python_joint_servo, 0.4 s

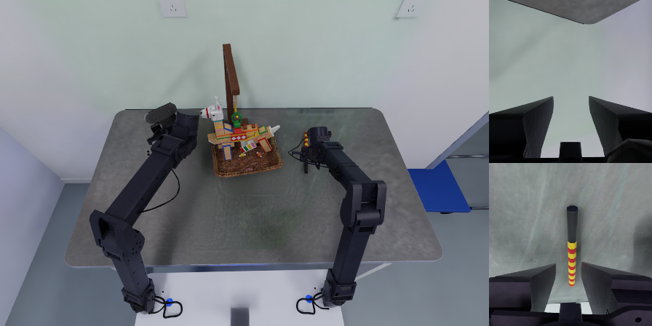R joints 2 118 92 -32 10 9, 514 -306 83, 51 -9 -86, 17 99 -1, 28. L joints -23 104 103 -30 -52 -27, 507 238 317, 78 52 -34, -55 83 1, 37. Camera -92 -8 955, 56 -2 -83, -3 -100 1
right.servo_j([0.036, 2.057, 1.599, -0.565, 0.180, 0.152])
right.gripper.move(0.028)
left.servo_j([-0.406, 1.816, 1.800, -0.519, -0.900, -0.465])
left.gripper.move(0.037)

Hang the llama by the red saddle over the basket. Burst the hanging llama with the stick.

right.servo_j([0.037, 2.053, 1.602, -0.572, 0.176, 0.153])
right.gripper.move(0.029)
left.gripper.move(0.038)
